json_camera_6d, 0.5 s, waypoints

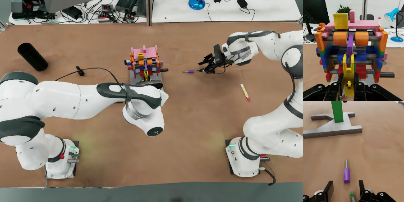R 332 -228 1304, -80 22 57, 3 -92 40, 50. L -26 -117 1021, -11 -71 69, 99 -11 5, 18. Camera 1172, 0 -39 -92
{"right": {"position": [0.332, -0.228, 1.304], "rotation": [-0.606, -0.332, -0.723, 0.028, -0.917, 0.397], "gripper": 0.050}, "left": {"position": [-0.026, -0.117, 1.021], "rotation": [-0.044, -0.694, -0.719, 0.993, -0.110, 0.045], "gripper": 0.018}}

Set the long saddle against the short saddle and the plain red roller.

{"right": {"position": [0.332, -0.228, 1.304], "rotation": [-0.607, -0.331, -0.722, 0.028, -0.918, 0.397], "gripper": 0.050}, "left": {"position": [-0.026, -0.130, 1.026], "rotation": [-0.041, -0.700, -0.713, 0.993, -0.110, 0.051], "gripper": 0.000}}
